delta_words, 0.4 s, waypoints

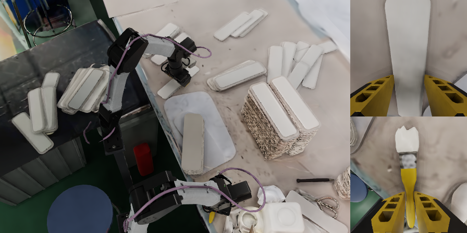R 144 1205 364, 4 97 22, 95 3 -32, 16. L 13 1212 936, 10 99 12, 73 1 -68, 56. Camera 1225, 0 85 52, 100 0 0

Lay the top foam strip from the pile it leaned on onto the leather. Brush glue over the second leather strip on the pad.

R left 10 up 62 away 41 tipnear 1 tipright 2 close 5 L right 2 up 24 away 2 cw 1 tipright 1 close 4
